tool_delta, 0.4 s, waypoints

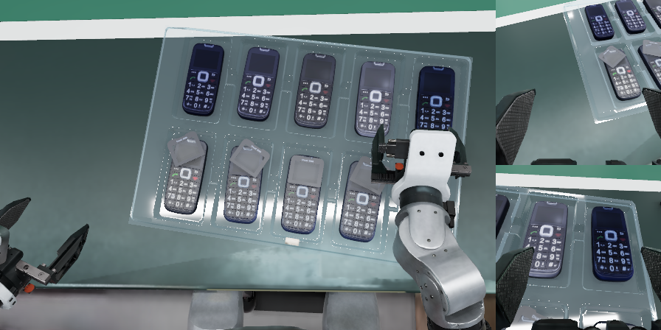R 171 616 133, 13 49 86, 99 -9 -10, 82. L -287 523 17, 34 59 74, 92 -4 -39, 82. Camera 703, -9 99 15, 100 9 0

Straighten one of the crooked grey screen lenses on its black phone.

R465451452476479529500
